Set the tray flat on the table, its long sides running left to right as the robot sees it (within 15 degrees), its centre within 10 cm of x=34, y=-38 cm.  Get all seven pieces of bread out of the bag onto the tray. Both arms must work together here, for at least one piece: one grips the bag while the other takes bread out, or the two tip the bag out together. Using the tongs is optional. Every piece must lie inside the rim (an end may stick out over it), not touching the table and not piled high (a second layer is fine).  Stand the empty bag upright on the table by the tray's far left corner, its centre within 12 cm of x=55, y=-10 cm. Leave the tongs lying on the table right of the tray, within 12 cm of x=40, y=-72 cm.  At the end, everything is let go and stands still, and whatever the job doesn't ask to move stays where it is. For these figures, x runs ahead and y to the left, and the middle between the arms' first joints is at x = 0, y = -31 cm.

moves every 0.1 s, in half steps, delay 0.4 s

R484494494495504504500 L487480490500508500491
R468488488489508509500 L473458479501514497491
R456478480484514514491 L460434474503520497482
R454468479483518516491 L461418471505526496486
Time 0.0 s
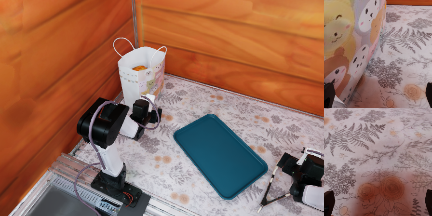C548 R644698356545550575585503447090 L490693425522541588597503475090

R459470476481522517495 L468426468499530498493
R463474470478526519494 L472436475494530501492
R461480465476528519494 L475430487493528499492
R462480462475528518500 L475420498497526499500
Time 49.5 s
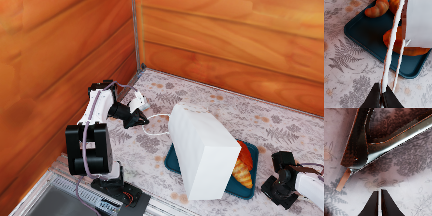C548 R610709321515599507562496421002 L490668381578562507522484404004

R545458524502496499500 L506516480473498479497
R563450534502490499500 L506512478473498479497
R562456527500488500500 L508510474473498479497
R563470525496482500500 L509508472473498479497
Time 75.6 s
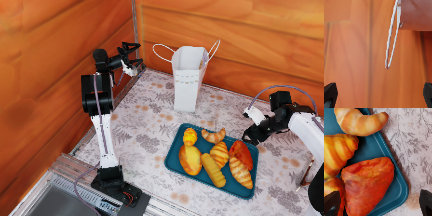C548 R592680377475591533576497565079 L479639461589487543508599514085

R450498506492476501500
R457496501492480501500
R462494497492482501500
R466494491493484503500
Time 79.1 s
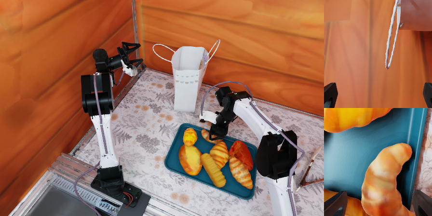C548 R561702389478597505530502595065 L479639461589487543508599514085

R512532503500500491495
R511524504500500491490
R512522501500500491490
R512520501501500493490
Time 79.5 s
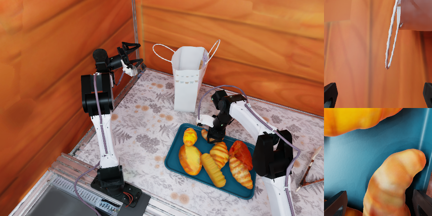C548 R559706388480598503529503596064 L479639461589487543508599514085

R510516502503500492490
R509516500501500493490
R508510499500500496490
R505506498500502496490
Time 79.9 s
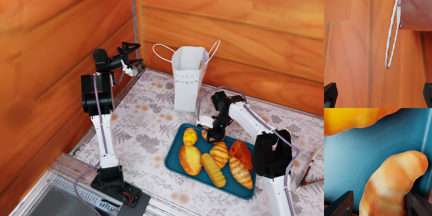C548 R560708389480598503529503596051 L479639461589487543508599514085

R505506498499502498490
R505506496499502498490
R505506496498502496495
R505506496498502496495
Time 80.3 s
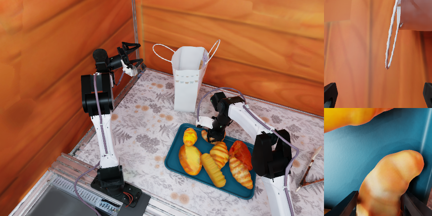C548 R560709389482598504528502596042 L479639461589487543508599514085

R505506496498502496495
R505506496498502496505
R505506496
R505506496
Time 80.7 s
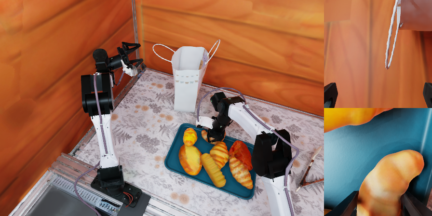C548 R560709389482598504528501596041 L479639461589487543508599514085

R505506498
R505506496
R500492496499510498500
R498478496499518498500
R488472497499534498500
R477466497499548498500
R467468499500556500500
R461470502501562502500
R460478504502556505500
R464486507504550505500
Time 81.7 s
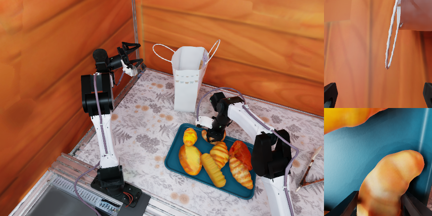C548 R560709389484599504535501594042 L479639461589487543508599514085

R473498508505536507500
R482510504502524505500
R488510503502516505515
R488508503502510505516
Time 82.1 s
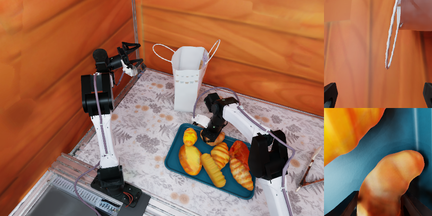C548 R556709388489599507558501581042 L479639461589487543508599514085

R490504502502508504510
R490494507502508505500
R492492508502508505500
R494492507502506505500
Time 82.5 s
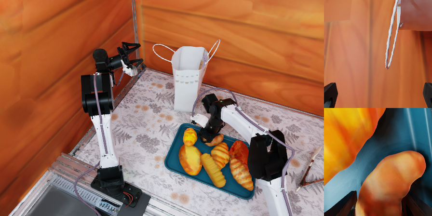C548 R555710388489599509564500577051 L479639461589487543508599514085

R493492505502506504500
R495492504
R498470501
R499448498
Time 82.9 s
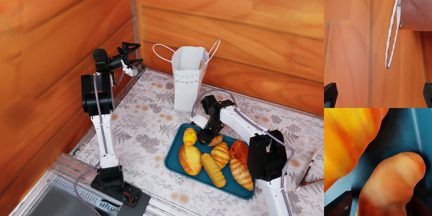C548 R554711388489599509565500576056 L479639461589487543508599514085

R505406496503500503506
R514372487502500504506
R535354471502504505510
R555340461505508507507
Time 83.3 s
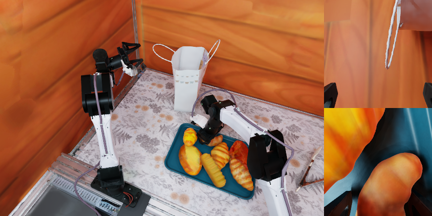C548 R554710389489599510567500574056 L479639461589487543508599514085

R550372460503508507512
R574392455507514510509
R591420443505520511505
R581440451505518511506
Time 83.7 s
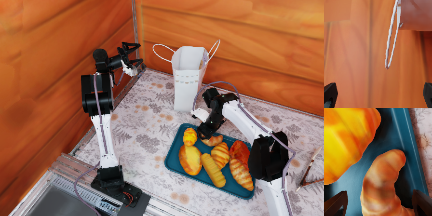C548 R554698389488598512567499574066 L479639461589487543508599514085

R556438482514514511506
R527448501517508510500
R516464497512506508500
R515468495510504507500
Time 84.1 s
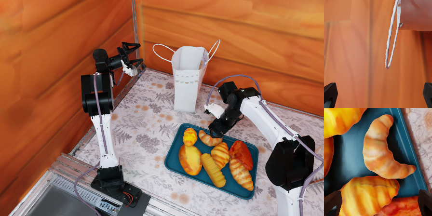C548 R565685381486598513573502568078 L479639461589487543508599514085

R515462495511504506500
R520456496512504508500
R520456496512504508500
R516460497511504506500
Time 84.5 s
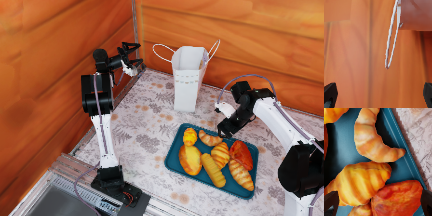C548 R571682380484597517577501564082 L479639461589487543508599514085

R511466500511502504500
R506470499508502503500
R506470499508500503500
R506470499508500503500
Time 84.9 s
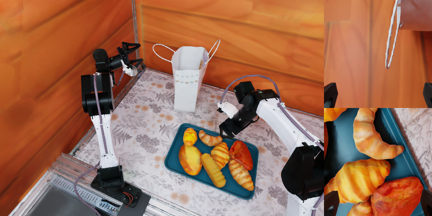C548 R572680379483597518578502563082 L479639461589487543508599514085

R506470499508500503500
R506472499508500503500
R506480499505500502500
R503492501
